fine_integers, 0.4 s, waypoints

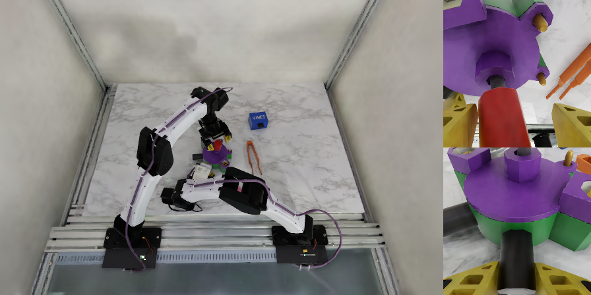R 248 41 26, 84 -34 -43, -37 -93 0, 26. L 336 -11 105, -20 -27 -94, 43 -89 16, 56. Camera -171 -4 943, 51 -2 -86, -1 -100 1
24827,4092,2598,24508,-4705,15441,2592,33628,-1125,10522,28305,6152,-3816,5587

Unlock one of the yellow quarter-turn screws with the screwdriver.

24821,4091,2592,24510,-4717,15443,0,33459,-216,10368,29990,1633,-2151,5608
